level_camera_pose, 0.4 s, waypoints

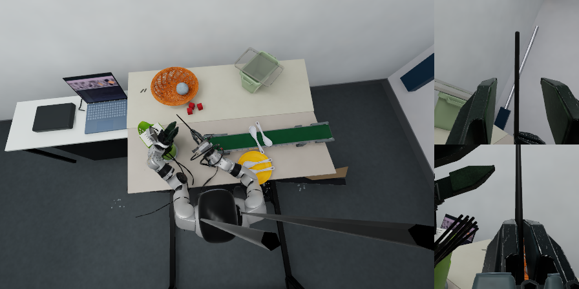R -121 748 299, -63 -35 70, 78 -19 60, 6. L -188 695 303, 65 -51 55, 38 -41 -83, 35. Camera 987, -1 95 30, 100 1 0
R470687325437465570578481560006 L453674326565449555538459417035

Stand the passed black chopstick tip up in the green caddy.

R469687324437465570577481560000 L454673326566449555538459417036
